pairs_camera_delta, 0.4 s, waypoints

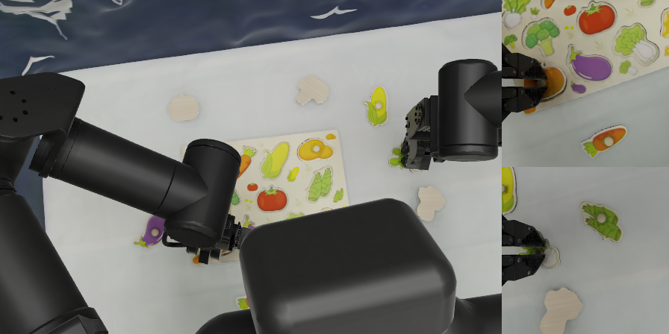R 293 -16 1151, 0 21 98, -5 98 -21, 12. L -67 130 1114, 0 19 98, -23 95 -19, 12. Camera 1139, 0 -21 -98

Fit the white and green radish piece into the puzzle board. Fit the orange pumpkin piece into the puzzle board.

R: position x=+0 y=+0 z=+0 rotation rx=-0.3 ry=-0.2 rz=+0.0 grip=-12 | L: position x=+0 y=+6 z=-1 rotation rx=-1.0 ry=-0.1 rz=-0.9 grip=-12
